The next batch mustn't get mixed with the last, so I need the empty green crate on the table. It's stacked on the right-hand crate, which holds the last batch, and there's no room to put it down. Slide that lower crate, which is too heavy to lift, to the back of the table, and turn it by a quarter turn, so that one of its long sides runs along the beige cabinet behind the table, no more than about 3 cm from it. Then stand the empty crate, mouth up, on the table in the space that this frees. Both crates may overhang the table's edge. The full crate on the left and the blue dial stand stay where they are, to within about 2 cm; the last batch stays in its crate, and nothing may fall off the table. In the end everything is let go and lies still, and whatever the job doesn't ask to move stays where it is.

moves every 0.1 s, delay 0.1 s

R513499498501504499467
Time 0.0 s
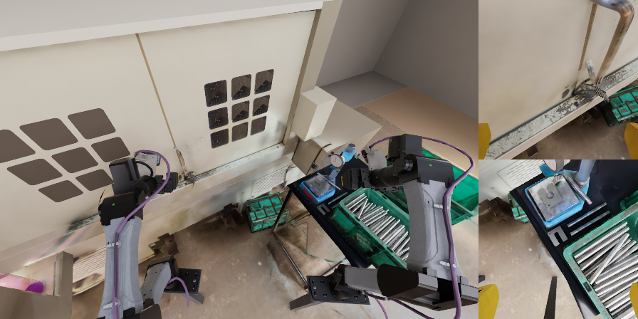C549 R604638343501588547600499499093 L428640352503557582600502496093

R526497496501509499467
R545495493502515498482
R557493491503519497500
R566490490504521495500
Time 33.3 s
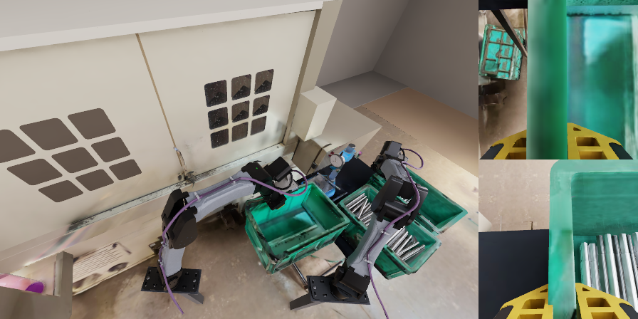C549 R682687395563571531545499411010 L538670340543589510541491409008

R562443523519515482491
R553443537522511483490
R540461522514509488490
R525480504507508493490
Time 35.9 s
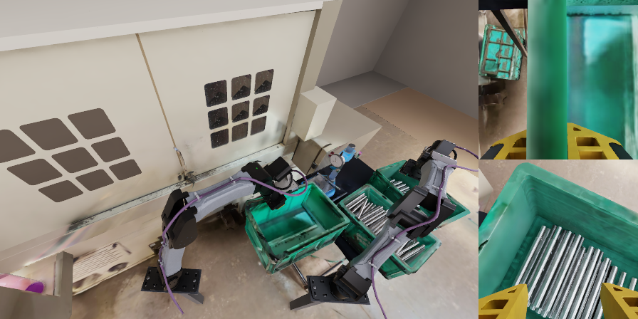C549 R695671377545580539575490435049 L538670340543589510541491409008

R498475450494463495500
R496479449495463494500
R493483448495463494500
R491486448495463493500
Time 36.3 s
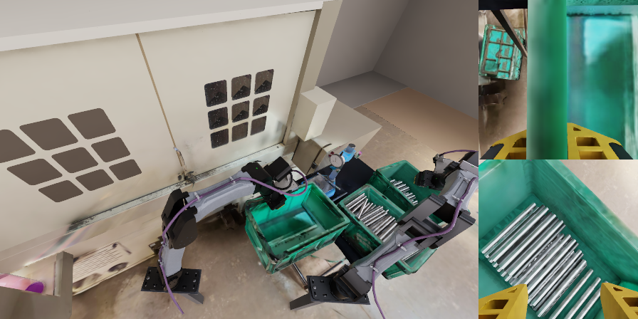C549 R699666360533581548592482466049 L538670340543589510541491409008

R488487448496463492500
R485489447496463492500
R483492448496464493500
R481493450496465493500
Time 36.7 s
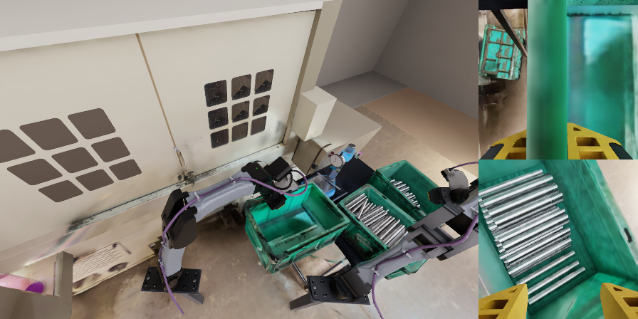C549 R701666345524582552596474498049 L538670340543589510541491409008

R479497455496468495500
R477498459496471496500
R476498466497476498500
R477499471497480500500
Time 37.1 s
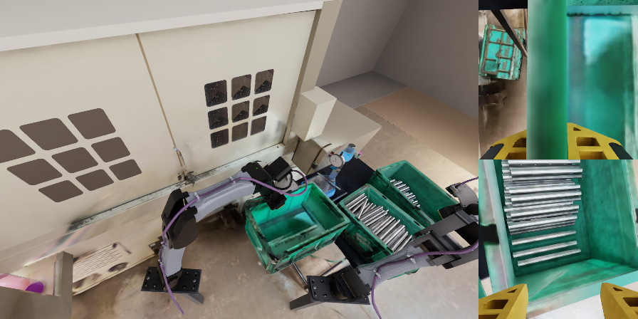C549 R701668332516584552591467525049 L538670340543589510541491409008

R479497480499486502500
R480496487500491503500
R483494493501495504500
R484494494501497505500
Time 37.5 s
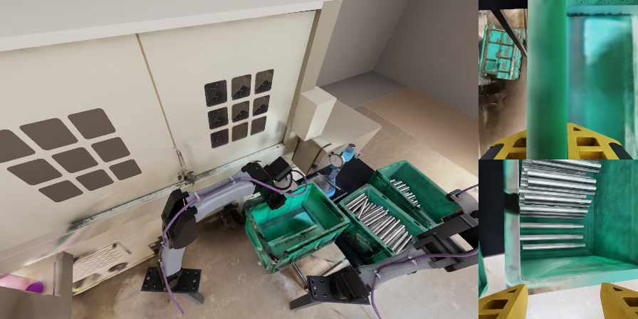C549 R699669329512585552587466535049 L538670340543589510541491409008

R485494494501499505500
R486494494502499505500
R487493495502500505500
R487493495502500505500
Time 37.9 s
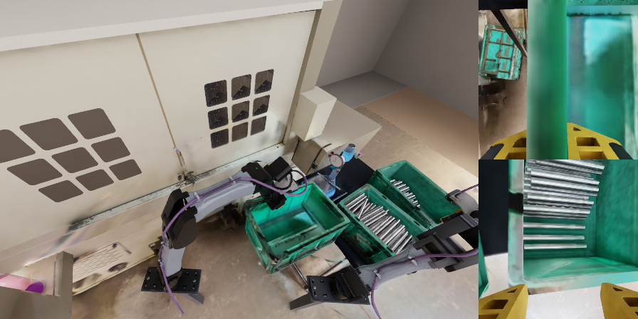C549 R699669329511585552587466537049 L538670340543589510541491409008

R487493494502500505500
R487493494502500505500
R487493495502500505500
R487494494501500505500
R487494494501500505500
R487494494501500505500
R487493494501500505500
R487493494501500505500
R489493495502500504500
R491493495502500503500
R492492495502500503500
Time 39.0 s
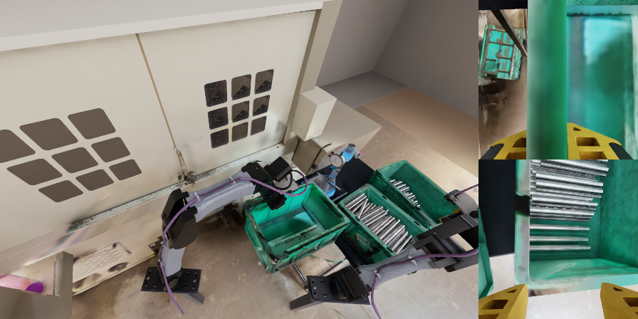C549 R697669329509585552587468537049 L538670340543589510541491409008

R492493495
R492493495
R492493496
R492493496
R492493496
R492493496
R492493496
R492493496
R493493496
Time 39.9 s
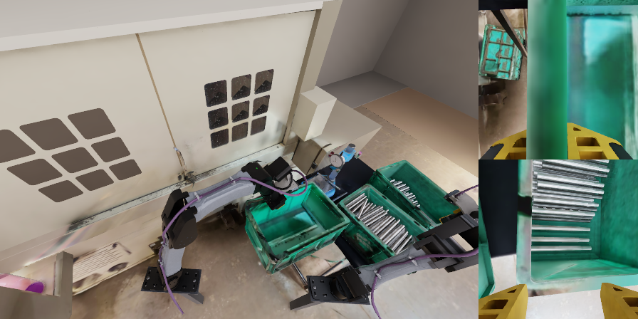C549 R697669328508585552587469537049 L538670340543589510541491409008

R495493497
R496493498
R497493499
R498493499
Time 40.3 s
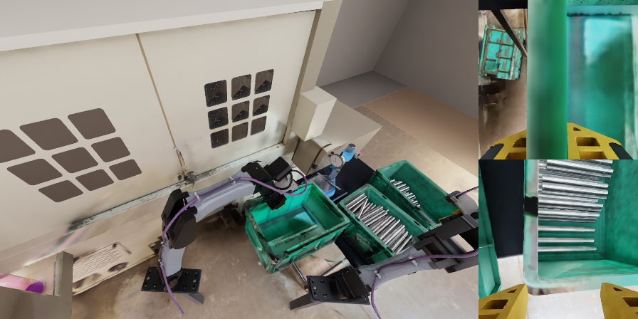C549 R696669328506585553588471537049 L538670340543589510541491409008

R498493499
R498493499
R498493499
R498493499
R498493499
R499494499
R499496500
hold
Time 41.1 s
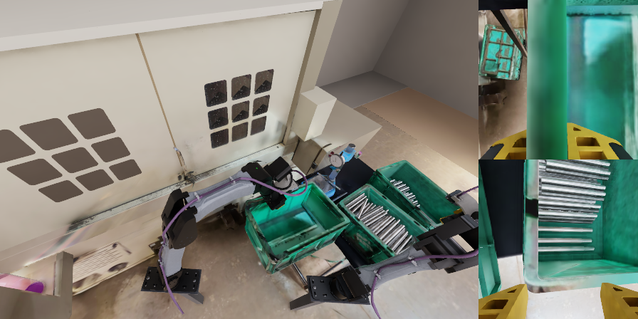C549 R695667327507584553588469536049 L538670340543589510541491409008

hold
hold
R493517508498501506491
R485533516496501512491
R479547521493501517487
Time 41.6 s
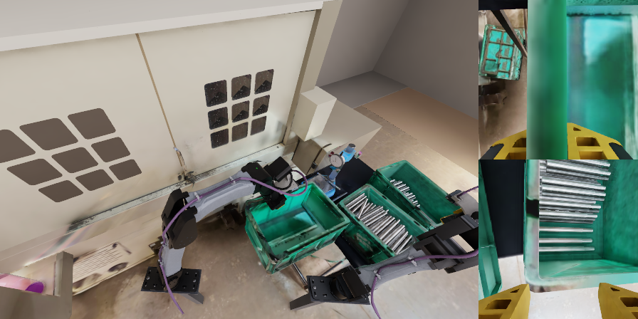C549 R695668327506585553588471536044 L538670340543589510541491409008

R476557526492502520491
R479562527490502521495
R483568523488503522500
R487565517488503521500
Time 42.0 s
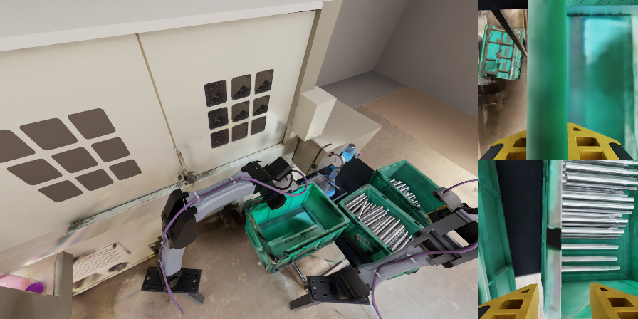C549 R689676335494586550591484538033 L538670340543589510541491409008

R488556513488503518500
R492538508490503512493
R495526504492502508493
R496521501493501506500
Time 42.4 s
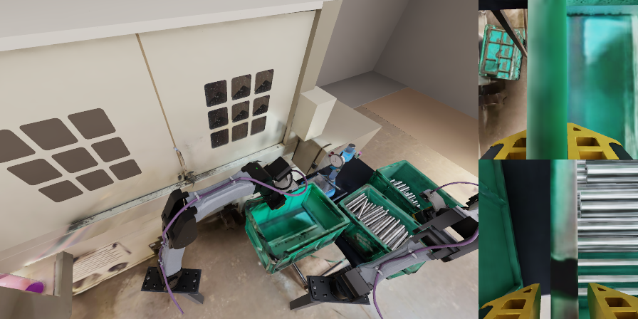C549 R686687339483587546593498537027 L538670340543589510541491409008

R497521500493501505500
R495524500493501506500
R495524500493501506500
R498518501494501504491
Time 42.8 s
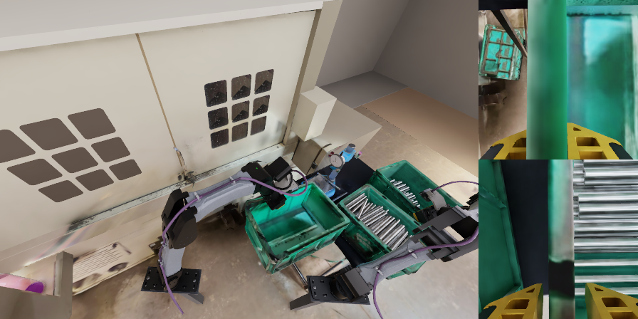C549 R686687339484587546593498536027 L538670340544589510541491409008

R500512502495501502491
R500512502495500502485
R499514501495500502487
R497516500494500503490
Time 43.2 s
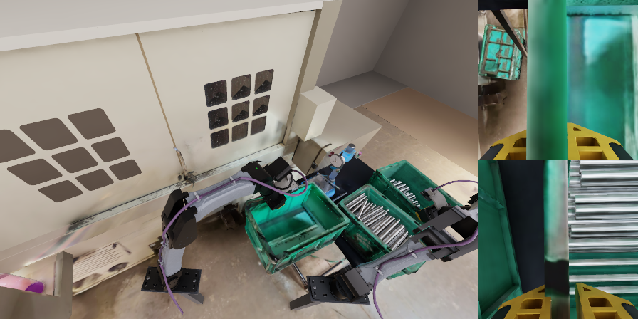C549 R687686339484587547593497536010 L538670340544589510541491409008

R499516501495500502492
R499516501495500502495
R499516501495500502495
R503501519503500498492
R506486536512499494492
R507473548519499492492
R507461560525498490492
R506452567529496489492
R506442575534495487492
R506442577534496487492
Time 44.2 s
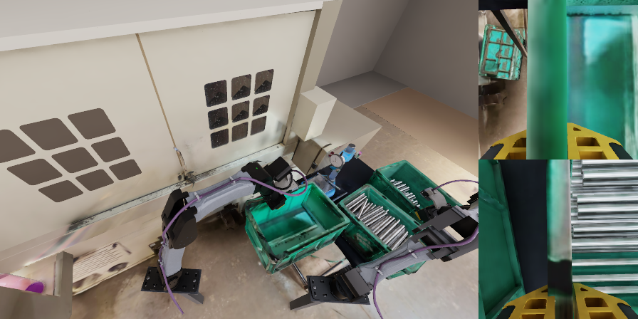C549 R686686340484587546594499535008 L538670340544589510541491409008

R506442576535496486493
R506441574535496485493
R505441573535497485493
R504440575535498485492
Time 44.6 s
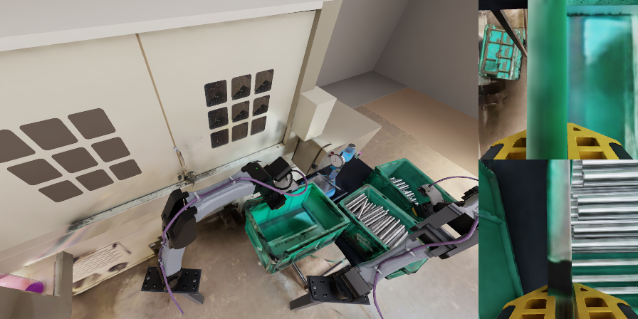C549 R685685344486587547595499531008 L538670340544589510541491409008

R503438579535499484492
R503436583535501484492
R502435586535503483492
R502433588535504483493
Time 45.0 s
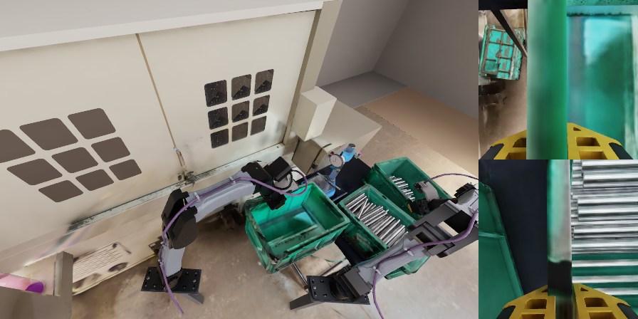C549 R683685348488587548597499525008 L538670340544589510541491409008

R502431589535505482492
R502428591536506482493
R502426592536507481493
R500500500500500500492
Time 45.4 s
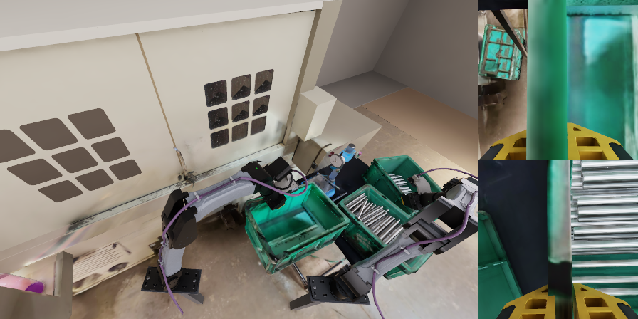C549 R681685354493587549599499516008 L538670340544589510541491409008

R500500500500500500492
R505500493501497499492
R504499497501496499492
R504499497501496499492
R507482512510495495492
R510465528518494491492
R510451539525492488492
R510436549531491485492
R511425555535490483492
R511414561540489481492
R510414563540490481492
R509413565540492481492
R507412568540493481492
R506411572540495481492
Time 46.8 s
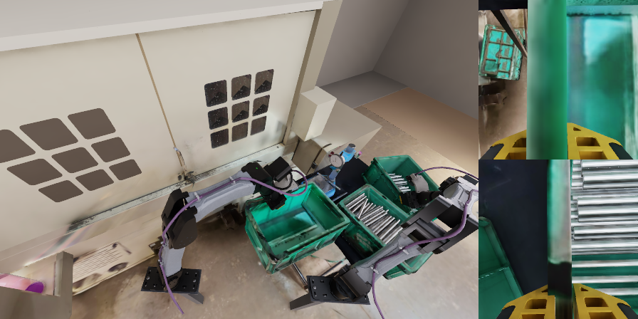C549 R679685356494587549599499513008 L538670340544589510541491409008

R503410575541497481492
R502410577541498480492
R500408579541500480492
R499406580540501480492
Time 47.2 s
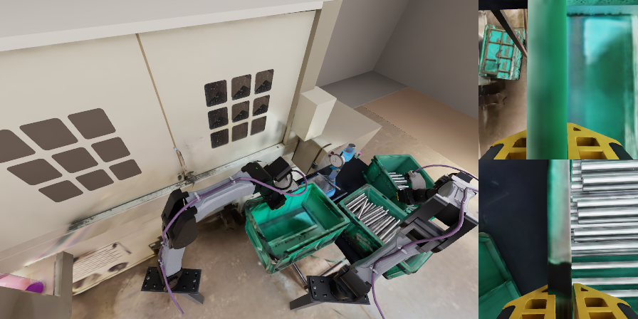C549 R678685360497586551600499506008 L538670340544589510541491409008

R497404583540503480492
R496402585541504480492
R495401587541506481493
R494399588541507481493
